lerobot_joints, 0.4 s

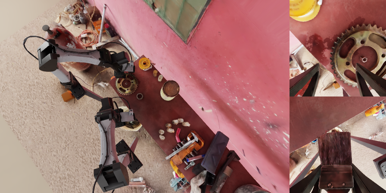R joints 65 87 59 -66 12 94, 131 -109 84, 16 -13 -98, -48 -88 4, 47. L joints -27 102 67 -38 3 11, 332 129 55, 23 -18 -96, -63 -78 0, 67. Camera 225 -215 946, 12 14 -98, 77 -64 0
{"right_j1.pos": 65.1, "right_j2.pos": 86.7, "right_j3.pos": 59.3, "right_j4.pos": -65.7, "right_j5.pos": 11.8, "right_j6.pos": 93.8, "right_grip.pos": 48, "left_j1.pos": -26.8, "left_j2.pos": 101.6, "left_j3.pos": 66.8, "left_j4.pos": -38.4, "left_j5.pos": 3.3, "left_j6.pos": 11.4, "left_grip.pos": 68}

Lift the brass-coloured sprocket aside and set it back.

{"right_j1.pos": 65.1, "right_j2.pos": 86.7, "right_j3.pos": 59.3, "right_j4.pos": -65.7, "right_j5.pos": 11.8, "right_j6.pos": 93.8, "right_grip.pos": 5, "left_j1.pos": -28.0, "left_j2.pos": 104.2, "left_j3.pos": 64.3, "left_j4.pos": -33.9, "left_j5.pos": 2.9, "left_j6.pos": 10.2, "left_grip.pos": 68}
